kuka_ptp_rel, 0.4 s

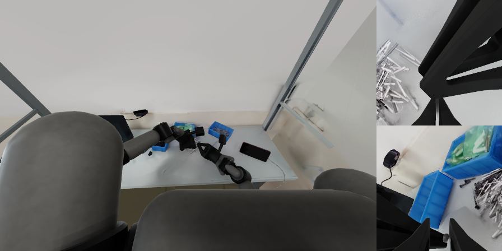R joints 34 14 -11 -124 45 29 -11, 462 0 124, 76 62 -20, 23 -54 -81, 16. L joints -19 41 -44 -110 -4 33 -51, 460 29 109, 5 -56 -82, -100 -9 0, 2. Torso joints 700. Base. Camera 65 59 678, 70 0 -71, 0 -100 0

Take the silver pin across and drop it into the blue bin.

R: PTP_REL {A1 -0.39, A2 -0.27, A3 -0.02, A4 0.47, A5 -0.08, A6 0.03, A7 0.00}
R: GRIP(16.5)
L: GRIP(1.1)
